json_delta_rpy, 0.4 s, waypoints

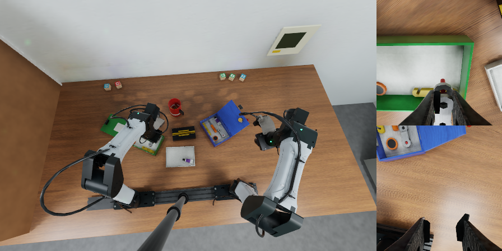R 210 -355 215, 21 4 -98, 21 -98 0, 39. L 295 146 83, -2 3 -100, -49 -87 -2, 20. Camera 55 -27 896, 34 -2 -94, -8 -100 -1

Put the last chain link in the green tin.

{"right": {"position": {"x": 0.1, "y": 0.1, "z": -0.1}}, "left": {"position": {"x": 1.6, "y": 0.6, "z": -1.8}, "rotation": {"roll": -1.7, "pitch": -1.3, "yaw": 1.7}, "grip": 0.13}}
